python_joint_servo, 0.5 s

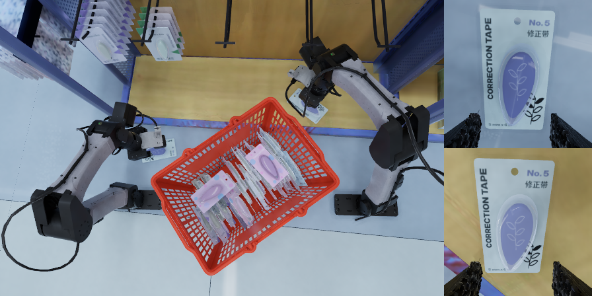R joints 27 118 100 -73 2 -23, 351 -222 107, 1 -3 -100, 76 -64 3, 53. L joints -8 71 41 -57 7 69, 184 353 68, 2 -13 -99, -97 -23 1, 54. Camera -6 2 978, 20 9 -97, 2 -100 -9
right.servo_j([0.475, 2.057, 1.751, -1.268, 0.034, -0.401])
right.gripper.move(0.053)
left.servo_j([-0.134, 1.247, 0.720, -0.995, 0.129, 1.196])
left.gripper.move(0.054)

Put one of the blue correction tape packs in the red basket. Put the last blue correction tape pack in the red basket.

right.servo_j([0.475, 2.073, 1.772, -1.278, 0.003, -0.393])
right.gripper.move(0.054)
left.servo_j([-0.128, 1.235, 0.729, -1.004, 0.158, 1.211])
